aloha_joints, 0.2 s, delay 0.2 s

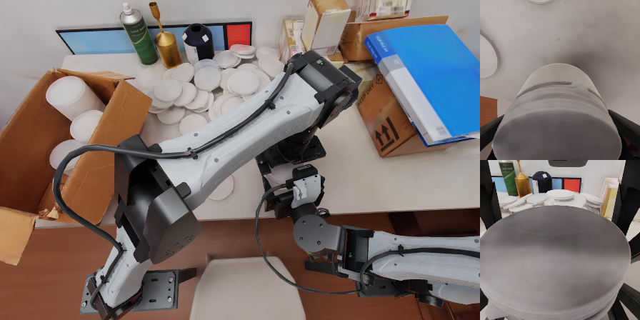R joints 72 92 21 46 53 21, 231 -47 93, 93 26 -26, 27 -96 0, 88. L joints -54 130 127 -88 1 -70, 247 -44 123, -3 1 -100, 26 -97 -2, 89. Camera 57 64 590, 40 -2 -92, -5 -100 1
[-0.950, 2.266, 2.212, -1.539, 0.022, -1.213, 0.91, 1.250, 1.605, 0.365, 0.795, 0.930, 0.367, 0.89]

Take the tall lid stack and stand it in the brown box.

[-0.950, 2.262, 2.207, -1.536, 0.023, -1.213, 0.78, 1.250, 1.605, 0.366, 0.794, 0.932, 0.364, 0.77]
